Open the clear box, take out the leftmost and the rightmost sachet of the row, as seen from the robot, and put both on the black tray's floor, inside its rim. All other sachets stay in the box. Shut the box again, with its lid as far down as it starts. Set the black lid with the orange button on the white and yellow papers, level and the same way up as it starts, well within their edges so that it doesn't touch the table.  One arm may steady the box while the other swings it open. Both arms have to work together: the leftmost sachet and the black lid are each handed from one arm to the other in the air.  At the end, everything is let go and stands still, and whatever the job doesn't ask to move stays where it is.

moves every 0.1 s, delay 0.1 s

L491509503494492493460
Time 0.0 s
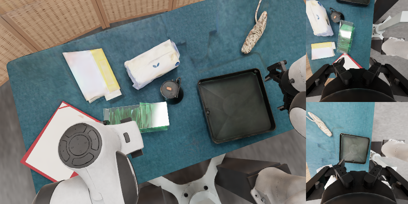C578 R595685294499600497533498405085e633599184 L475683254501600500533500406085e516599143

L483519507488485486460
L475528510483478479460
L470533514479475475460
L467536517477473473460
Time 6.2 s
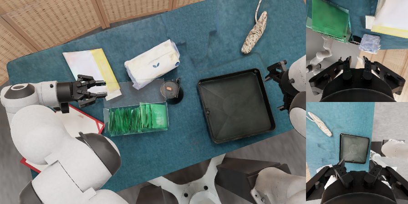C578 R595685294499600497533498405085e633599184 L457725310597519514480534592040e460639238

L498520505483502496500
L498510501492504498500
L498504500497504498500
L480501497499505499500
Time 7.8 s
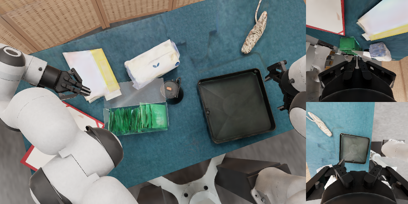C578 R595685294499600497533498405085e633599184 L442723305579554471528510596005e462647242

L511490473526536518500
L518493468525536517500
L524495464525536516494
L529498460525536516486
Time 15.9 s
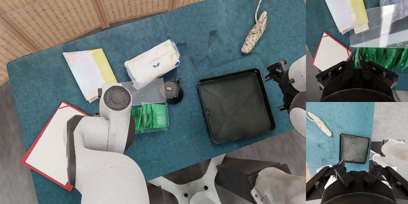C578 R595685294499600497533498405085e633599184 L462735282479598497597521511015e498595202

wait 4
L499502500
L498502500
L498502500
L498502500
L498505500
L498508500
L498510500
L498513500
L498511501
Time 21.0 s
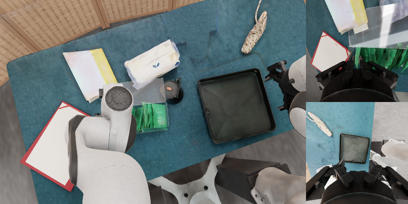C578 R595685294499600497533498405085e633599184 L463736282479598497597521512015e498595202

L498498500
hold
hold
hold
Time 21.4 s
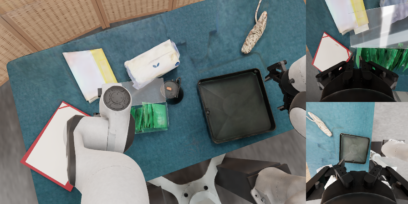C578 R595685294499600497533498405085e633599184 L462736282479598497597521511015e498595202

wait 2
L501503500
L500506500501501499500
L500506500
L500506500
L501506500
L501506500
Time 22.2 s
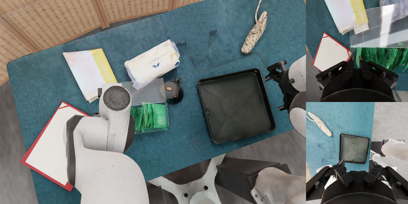C578 R595685294499600497533498405085e633599184 L462735282479598497597521510015e497595202

L500506500501499499493
L499506500501499500493
L497505501500499500495
L496504501
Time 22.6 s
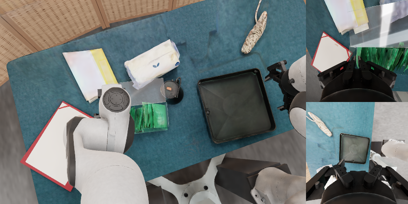C578 R595685294499600497533498405085e633599184 L462737281479598498597521510008e497595203

L497502501
L497501502
L498501502
L498501502
L498496502
L499491502
L499491502
L499491501
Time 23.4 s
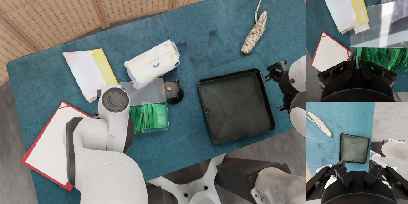C578 R595685294499600497533498405085e633599184 L461737281480598498597521511008e497595203

L502493501500500500507
L505494500500500500507
L505494500
L505494500
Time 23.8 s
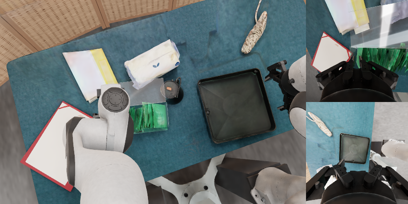C578 R595685294499600497533498405085e633599184 L461737282479598498597521511015e497595203

L505494500
L505494500
L505494500
L504495499
L503497498
L502498498
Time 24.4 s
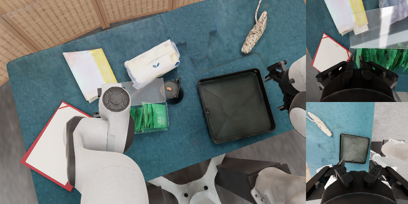C578 R595685294499600497533498405085e633599184 L462736282480598499597520510015e497595202

L501500498
L501501498
hold
hold
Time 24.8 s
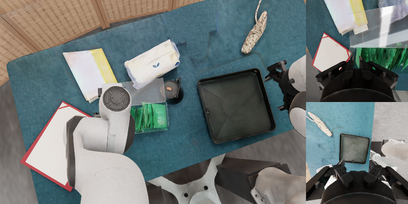C578 R595685294499600497533498405085e633599184 L462735282480598498597520510015e497595201

hold
hold
hold
hold
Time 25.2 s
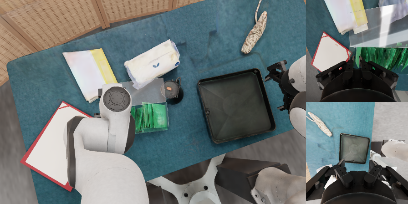C578 R595685294499600497533498405085e633599184 L463735281480598498597520511015e497595201

L500500501501500492500
L500501501502500484500
L500501501503501478500
L496500501504502475500
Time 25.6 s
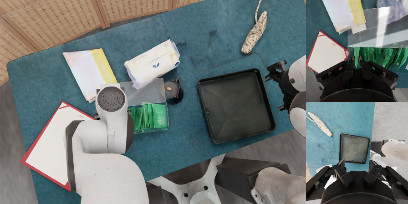C578 R595685294499600497533498405085e633599184 L464736281488599498598512513015e497595201

L495500502504503474500
L495499505504503474500
L496500507504503474500
L495502509504503474500
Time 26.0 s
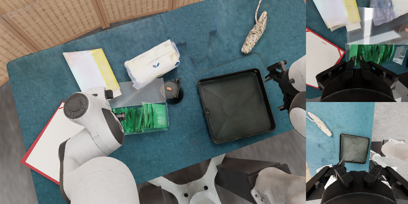C578 R595685294499600497533498405085e633599184 L465735280512599501598488514015e496595201

L494505510504503482500
L492507511503503490500
L493508510502502496500
L495507510501502498500
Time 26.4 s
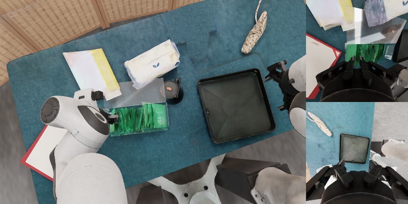C578 R595685294499600497533498405085e633599184 L465734280533594503594467513015e493596204

L495509509
L494512508
L493514506
L493515504
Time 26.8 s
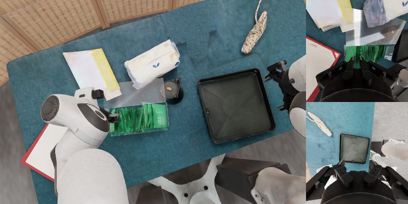C578 R595685294499600497533498405085e633599184 L465736281534594503593466512015e493597206

L492514504
L491513504
L491511503
L491511503
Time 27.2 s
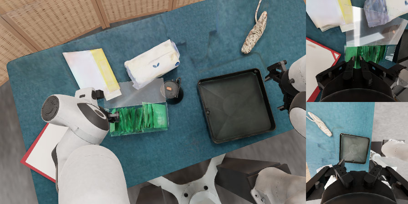C578 R595685294499600497533498405085e633599184 L465737281535594503593465512015e493598208

L492508504
L492506505
L493505505
L493505504
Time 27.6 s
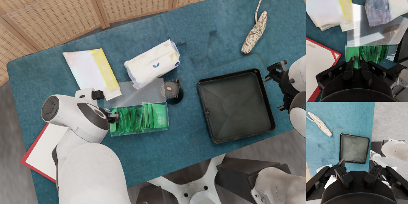C578 R595685294499600497533498405085e633599184 L465739281535594502593465512015e492598209

L493505504
L494504503
L496504502
L497504500
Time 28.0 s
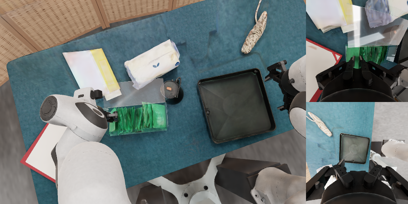C578 R595685294499600497533498405085e633599184 L464739282535594504593465511015e492598210

L498504499
L499504499
L499504499
L499500500500501501500
L500496502
L501495502500502504500
L502495502499502508500
L504495500498502512500
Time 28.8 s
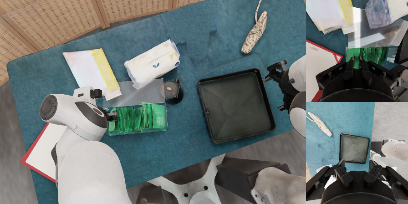C578 R595685294499600497533498405085e633599184 L463739283534594504594466509015e492599210

L507494498497500514500
L510494496498499515500
L512493494498498515500
L511493492499498511500
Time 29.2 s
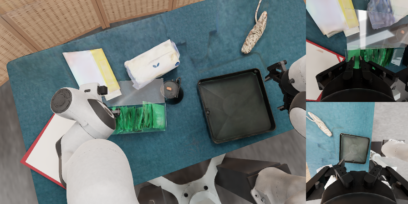C578 R595685294499600497533498405085e633599184 L463739285521598502597479507015e494598210

L510492491499498506500
L507491491500498503500
L505491491
L505493491
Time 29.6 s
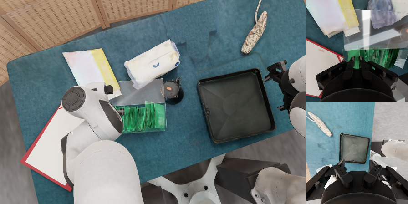C578 R595685294499600497533498405085e633599184 L464740285515599501599485507015e495598209

L505496491
L505498493
L505500494
L505500496
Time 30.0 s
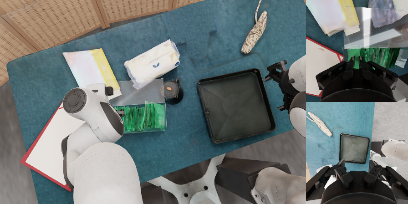C578 R595685294499600497533498405085e633599184 L464740284514599501599486508015e495597208

L505499496
L503498496500498503500
L501498496499498506500
L499498496499498509500
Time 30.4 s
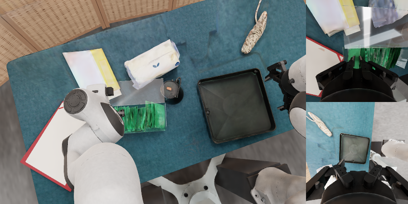C578 R595685294499600497533498405085e633599184 L464740284514599501599486508015e496597208

L498497495499499510500
L497497494499498510500
L496497494499498510500
L497498493499498510500
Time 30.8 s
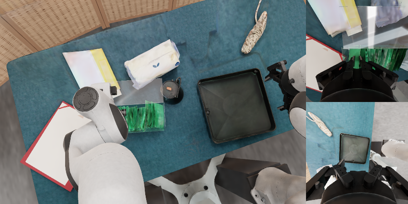C578 R595685294499600497533498405085e633599184 L463740284505600500600495507015e496597208

L498498493499498511500
L498499493499498511500
L498500493500498511500
L498500493500498507500
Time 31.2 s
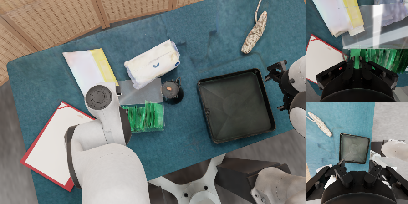C578 R595685294499600497533498405085e633599184 L463740284493600499599507507015e497597208

L498500493500497504500
L498500493500497502500
L497499493
L498499493
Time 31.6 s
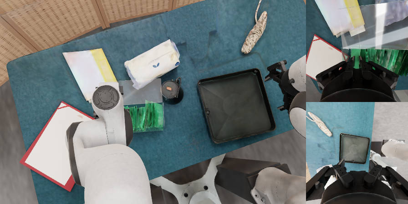C578 R595685294499600497533498405085e633599184 L463740284489599499599511508015e498597208

L499500493
L500500494
L501500496
L501500497
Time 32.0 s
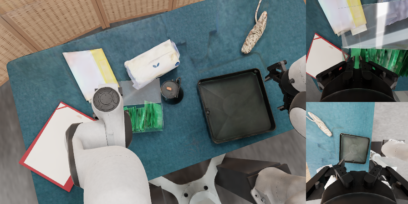C578 R595685294499600497533498405085e633599184 L462740283488599499599512509015e498597207

hold
hold
hold
hold
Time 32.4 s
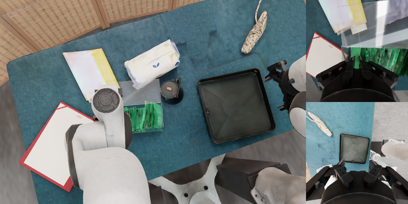C578 R595685294499600497533498405085e633599184 L462740282488599499599512510015e498596207

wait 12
L499498501500501500500
L498497501500502501500
L497496501
L496496501500501502500
L495495501
L493495500500500503500
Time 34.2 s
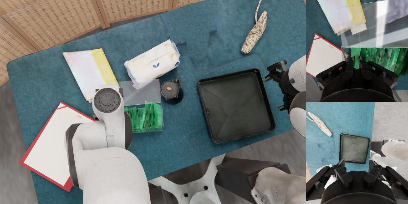C578 R595685294499600497533498405085e633599184 L462740282487599499599513508015e498596206

L494495500
L495496500
L497497500
L498498500
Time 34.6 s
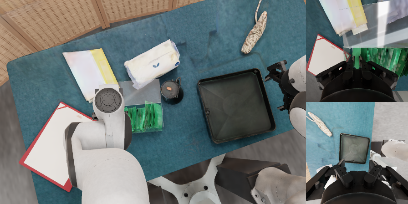C578 R595685294499600497533498405085e633599184 L461739283485599499599515507015e498596206

L498498500
L498498500
L499498500
hold
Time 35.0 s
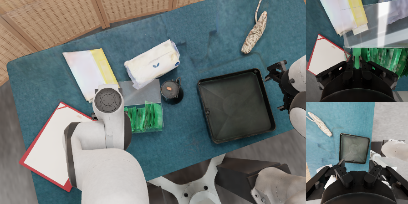C578 R595685294499600497533498405085e633599184 L460739283484599499598516507015e498596206

hold
hold
hold
hold
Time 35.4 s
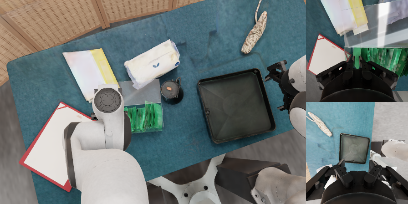C578 R595685294499600497533498405085e633599184 L460739282484599499598516508015e498596205

L498499500
L497498501499499502500
L495497501499499503500
L494497501500500503500
L496498501
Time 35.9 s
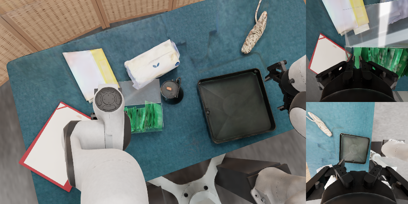C578 R595685294499600497533498405085e633599184 L460738282483598498598517508015e498596205

L498499501
L500496501500500503500
L502493501500500505500
L506493501499500508500
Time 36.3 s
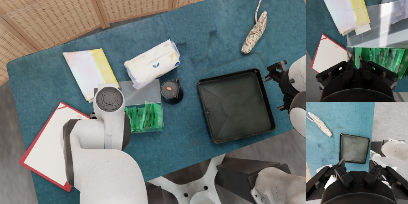C578 R595685294499600497533498405085e633599184 L459737282480598498598520508015e498596205

L510495502499500509500
L512498502499500510500
L512500502500499510500
L509501501500499507500
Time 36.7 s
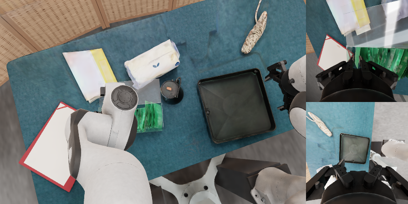C578 R595685294499600497533498405085e633599184 L461736283471596497595530507015e499595203

L505501501500499504500
hold
hold
L498501500
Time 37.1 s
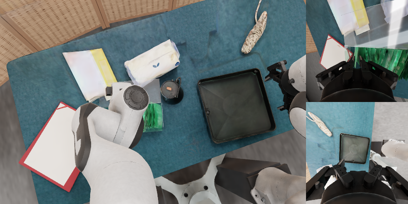C578 R595685294499600497533498405085e633599184 L463736283466594497594534508015e500595204

hold
hold
hold
hold
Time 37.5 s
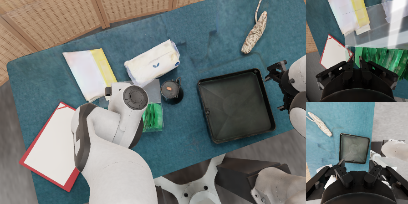C578 R595685294499600497533498405085e633599184 L463736283466594497594534508015e499595204

hold
hold
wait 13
R478511498502488503460
R456522496504475506460
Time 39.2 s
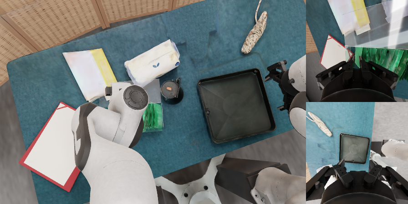C578 R595685294499600498533498406083e633599184 L463736283466594497594534508015e500595204

R436532494506464509460
R425539491507459511460
R423541490507457512463
R424541491507457512472
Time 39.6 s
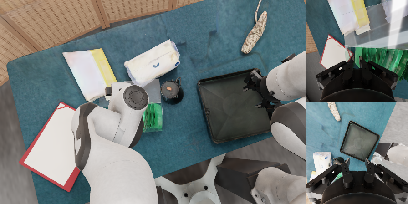C578 R579692293492600503562507421047e636597189 L463736283466594497594534508015e500595204

R425540492506457512482
R425540494506457512491
R425540495506457511500
R425541496506457511500
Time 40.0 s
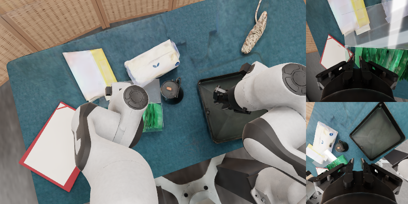C578 R557703290479598504587520456024e636594202 L463736283466594497594534508015e500595204

R428541498506461510500
R430540501506464509500
R436540504505473506500
R442540506504480504500
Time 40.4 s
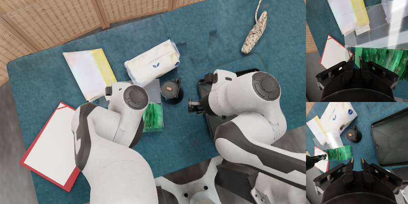C578 R537714286468595499595532493024e625591218 L463736283466594497594534508015e500595204

R448540507503488502500
R452540507502493501500
R455540507502496500500
R455539506
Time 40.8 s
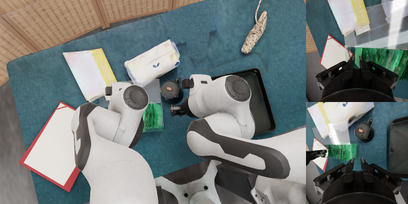C578 R525723285466594496594534505024e611592227 L463736283466594497594534508015e500595204

R465529505
R475519505
R484510505
R489503504
